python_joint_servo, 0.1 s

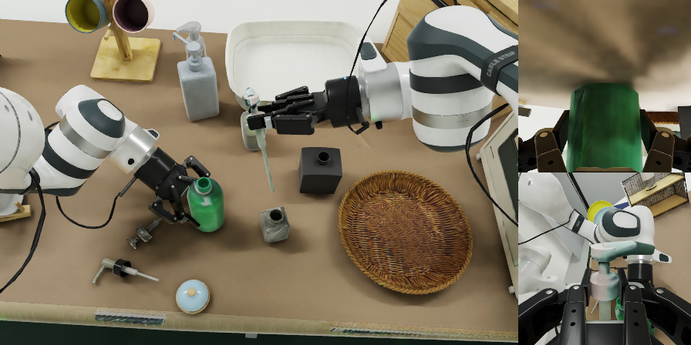R joints 4 -10 12 -130 86 106 -89, 426 2 308, -10 96 -25, 88 -3 -47, 31. L joints -18 12 2 -131 -60 107 -38, 392 97 32, -38 -75 -53, 89 -45 -1, 70. Camera -3 1 851, 52 -1 -86, 4 -100 4
right.servo_j([0.076, -0.178, 0.218, -2.277, 1.495, 1.854, -1.546])
right.gripper.move(0.031)
left.servo_j([-0.315, 0.216, 0.039, -2.294, -1.044, 1.872, -0.657])
left.gripper.move(0.070)

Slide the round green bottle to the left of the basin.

right.servo_j([0.125, -0.194, 0.258, -2.323, 1.655, 1.916, -1.814])
right.gripper.move(0.000)
left.servo_j([-0.315, 0.227, 0.037, -2.289, -1.042, 1.872, -0.652])
left.gripper.move(0.030)
